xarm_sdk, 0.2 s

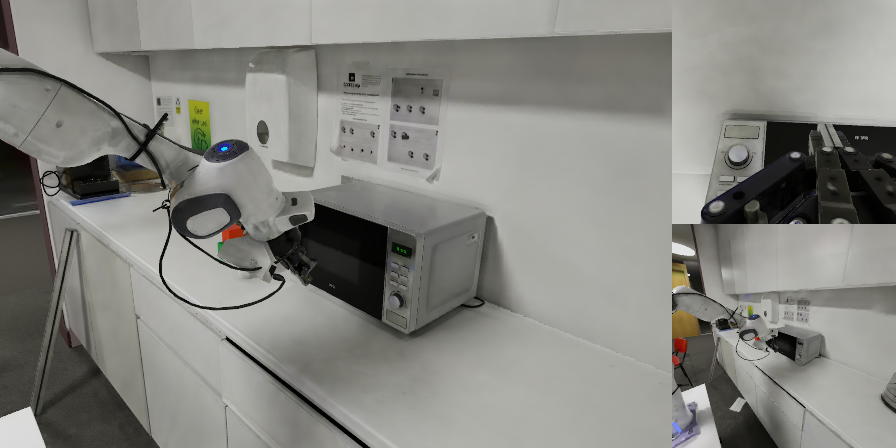R 630 -103 167, 53 7 -84, -10 100 2, 0. Camera 89 -783 571, 64 70 -31, 74 -67 2
arm.set_servo_cartesian([629.5, -103.2, 167.2, 178.3, 32.6, -175.4])
arm.set_gripper_position(0)

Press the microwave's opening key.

arm.set_servo_cartesian([664.5, -136.4, 155.9, 179.9, 36.4, -172.5])
arm.set_gripper_position(1)
